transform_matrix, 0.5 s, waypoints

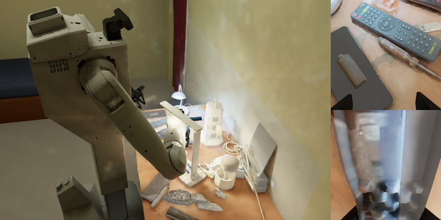R 458 -55 23, 23 -13 -96, 53 85 1, 46. L 304 308 110, 50 -49 -72, -71 -71 -1, 57. Camera -140 -1201 1141, 31 77 -56, 93 -37 0
right matrix: -0.817 0.529 0.230 0.458 0.512 0.848 -0.133 -0.055 -0.265 0.009 -0.964 0.023; gripper: 0.046
left matrix: 0.505 -0.705 0.498 0.304 -0.511 -0.709 -0.486 0.308 0.696 -0.009 -0.718 0.110; gripper: 0.057

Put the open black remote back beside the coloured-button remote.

right matrix: -0.833 0.511 0.212 0.445 0.495 0.860 -0.124 -0.049 -0.245 0.002 -0.969 0.014; gripper: 0.034
left matrix: 0.504 -0.705 0.498 0.304 -0.512 -0.709 -0.485 0.308 0.696 -0.010 -0.718 0.110; gripper: 0.058
